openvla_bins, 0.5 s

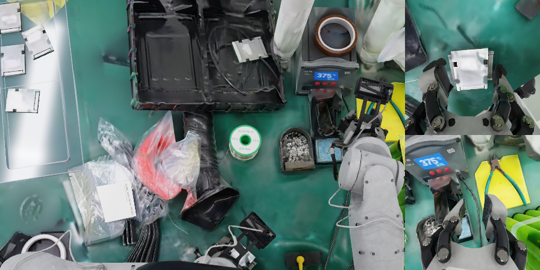R 343 -41 1242, 17 -47 87, 97 23 -6, 30. L 71 270 1233, 23 1 97, 70 70 -17, 72. Camera 1294, 0 -24 -97

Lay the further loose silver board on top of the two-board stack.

128 128 128 128 128 128 65 120 125 106 132 142 130 153
